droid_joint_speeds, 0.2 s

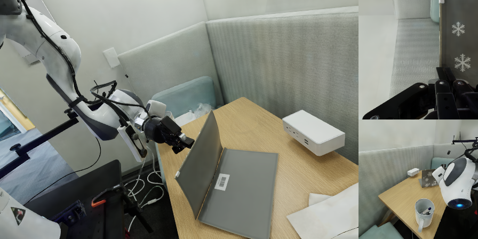R joints 74 50 -31 -129 -57 108 73, 424 31 179, 38 -92 -4, -4 3 -100, 4. Camera 375 -363 472, 11 87 -48, 87 -32 -37

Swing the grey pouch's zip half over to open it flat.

[0.00, 0.02, -0.01, 0.02, 0.02, 0.00, -0.02, 1.00]
